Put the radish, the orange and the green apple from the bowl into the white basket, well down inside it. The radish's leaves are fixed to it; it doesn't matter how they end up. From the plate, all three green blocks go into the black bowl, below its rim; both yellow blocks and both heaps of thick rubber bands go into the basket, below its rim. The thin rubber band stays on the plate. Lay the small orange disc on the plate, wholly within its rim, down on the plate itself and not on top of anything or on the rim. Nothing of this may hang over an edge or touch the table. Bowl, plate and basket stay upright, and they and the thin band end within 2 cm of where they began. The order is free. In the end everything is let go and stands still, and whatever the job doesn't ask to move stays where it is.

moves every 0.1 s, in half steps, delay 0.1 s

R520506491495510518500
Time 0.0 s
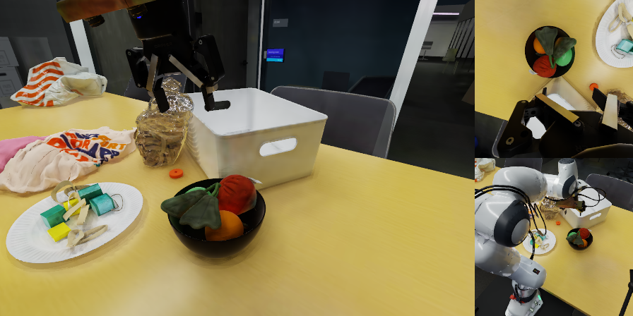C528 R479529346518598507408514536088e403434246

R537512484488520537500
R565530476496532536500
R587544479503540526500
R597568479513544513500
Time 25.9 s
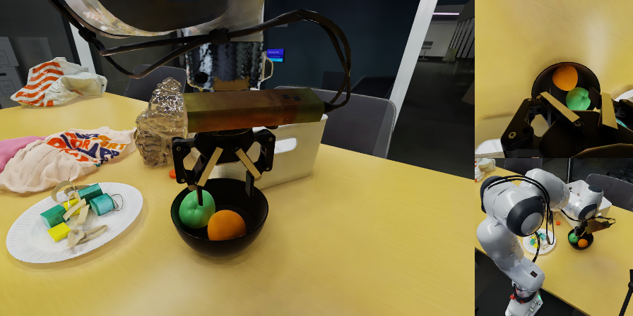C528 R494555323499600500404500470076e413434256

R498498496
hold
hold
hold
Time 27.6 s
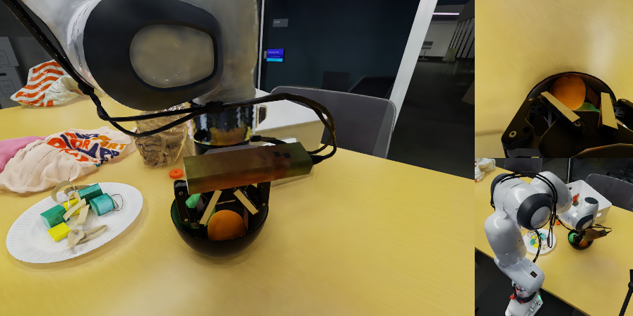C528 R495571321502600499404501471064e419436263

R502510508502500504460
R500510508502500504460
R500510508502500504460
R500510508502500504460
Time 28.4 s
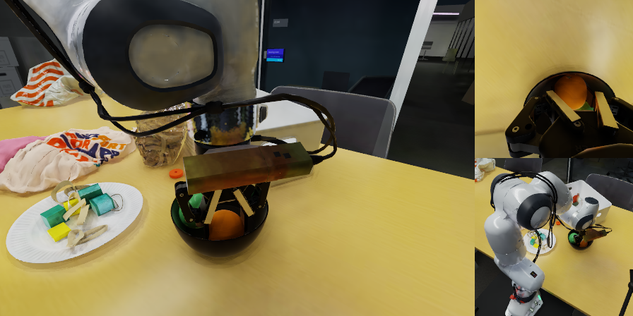C528 R495571322501600500404501472060e419436263

R500496504
R498480504
R496462504
R496446504
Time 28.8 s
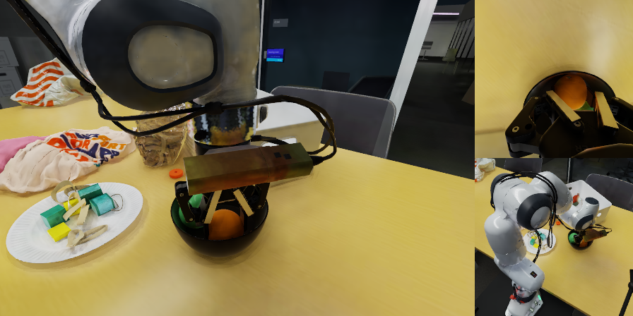C528 R495570322501600501404501471060e418435262

R494416502
R492394500
R492386498
R492388494
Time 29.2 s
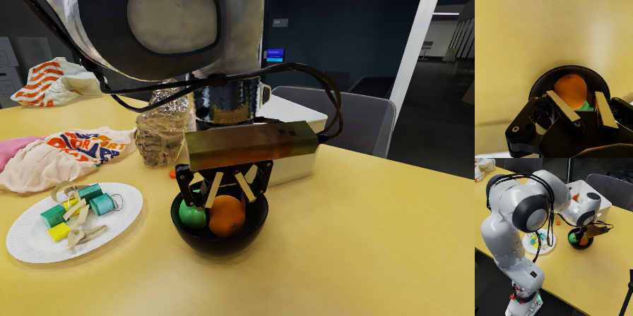C528 R495560323500600502404501471060e415435259

R492418492
R493448488
R495472488494502500490
R495484488492502500490
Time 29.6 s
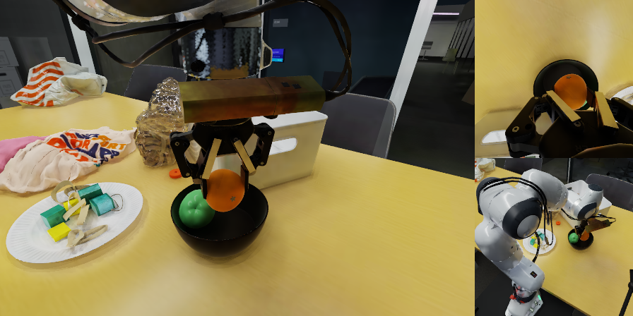C528 R495552324500600504404501471060e411434254

R497486488492502500490
R497486488492502500490
R497486490494502500490
R497486490494502500490
R497486490494502500490
R497486490494502500490
R497486490494502500490
R500486492494502500490
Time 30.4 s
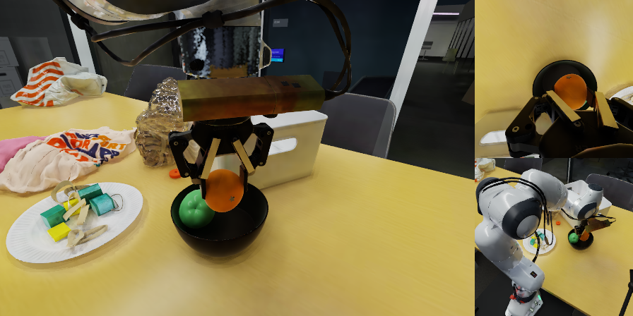C528 R494552323500600502405500470060e411434254

R500486494
R500490498
R498494498
hold
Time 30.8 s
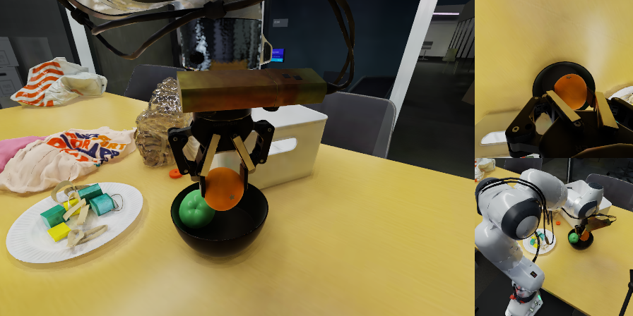C528 R494551322500600501404500470060e411434254

hold
hold
hold
hold
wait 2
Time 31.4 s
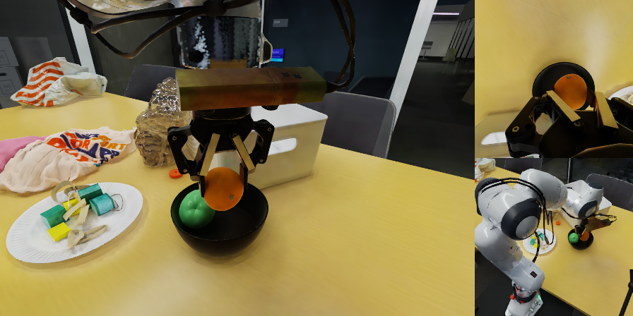C528 R494550322500600500404500471060e410434254

hold
hold
R505478526500514500490
R511454549500526500490
R517426581500540500490
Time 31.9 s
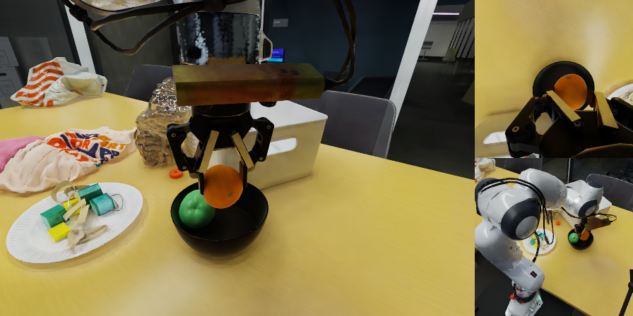C528 R494546326500600500402500479060e410434254

R522410601500548500490
R528408615500554502490
R533414622500558502490
R539426628500564504490
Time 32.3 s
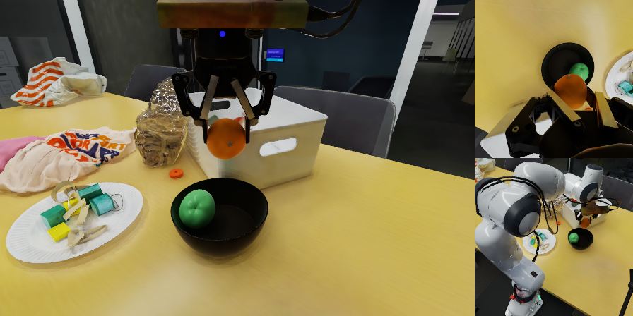C528 R496531338503600500400503502060e412434257

R544436634500566506490
R552450641500562508490
R558462649500556508490
R571490654502554508490
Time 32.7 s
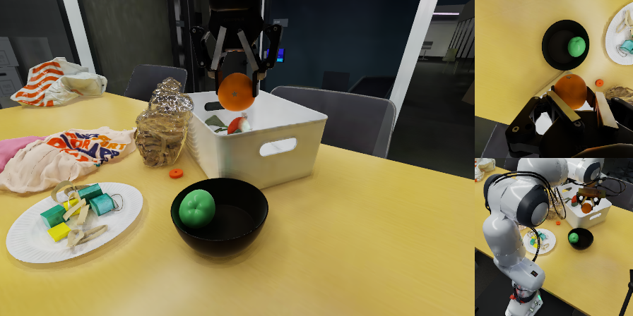C528 R501518355503600500406503534060e419437268

R577516658502556508490
R584556648500556502490
R588588637498556498490
R585618617495552490490
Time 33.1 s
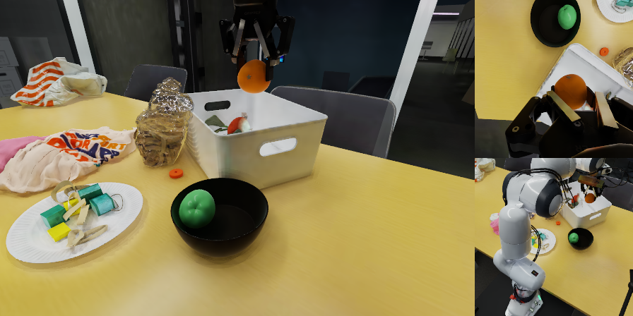C528 R510520374504600500420503560060e429444282

R586634601495550480490
R587644587495546474490
R582648576494544472490
R580648568494542472490
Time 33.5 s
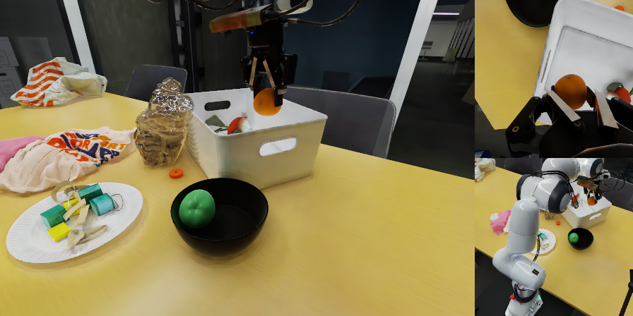C528 R519539386512599494438513578060e436455296

R580648564496540472490
R569636554497532476490
R559624547499522480490
R546608533499512488490
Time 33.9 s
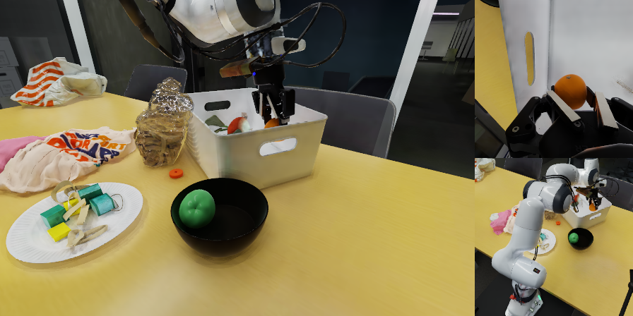C528 R526557392522597487456521587060e440465306

R535598524502506492490
R529580516
R525568513
R521550511
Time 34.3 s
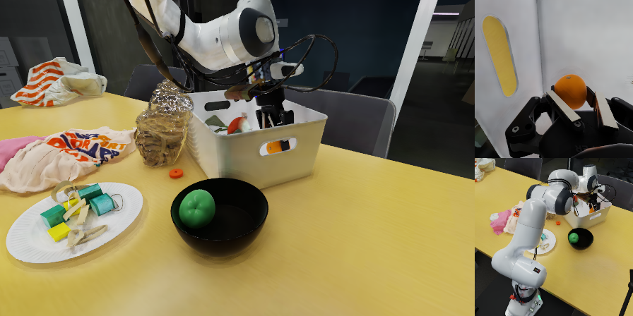C528 R528568394523596486459522589060e442471311

R519536509
R517528509
R516524507
R516526507502496498516
